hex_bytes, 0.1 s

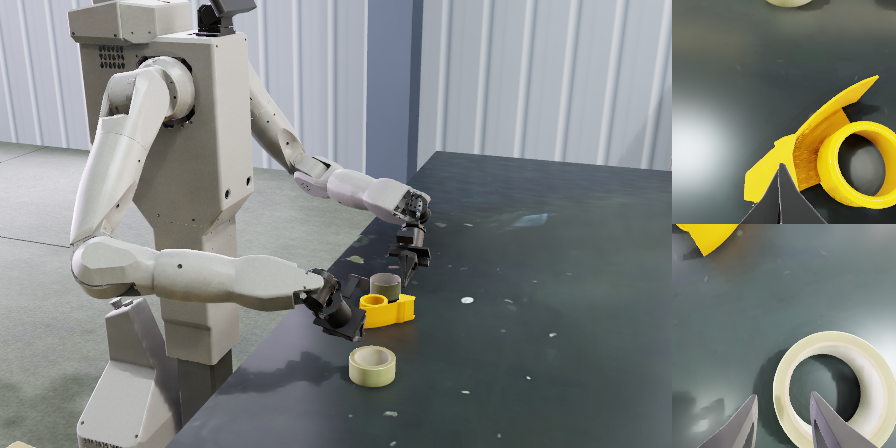R 40 792 1456, 37 77 52, 80 1 -60, 32. L 174 788 1726, -20 70 -68, -96 0 28, 0. Camera 885, 0 34 94, 100 0 0

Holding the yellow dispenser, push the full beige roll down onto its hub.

8008008008008008009EC8028057FF800800800FFF
